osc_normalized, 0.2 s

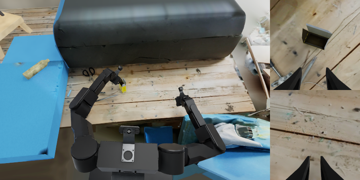R 517 -343 133, 62 20 -76, 31 -95 0, 17. L 629 148 181, 28 -21 -94, -60 -80 0, 39. Camera -168 -41 1265, 55 3 -83, 5 -100 0

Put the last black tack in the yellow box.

[0.000, 0.000, 0.000, 0.000, 0.000, 0.000, 0.64, 0.000, 0.000, 0.000, 0.000, 0.000, 0.000, 0.21]
